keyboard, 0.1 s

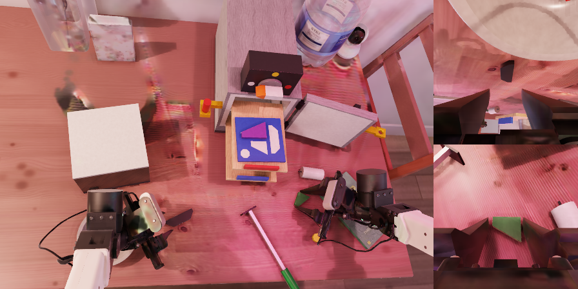R 344 835 221, -64 72 28, 39 -1 92, 44. L 0 791 145, 60 73 31, -48 3 87, 40. Camera 847, 14 91 39, 99 -15 0

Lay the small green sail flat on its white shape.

R> x17
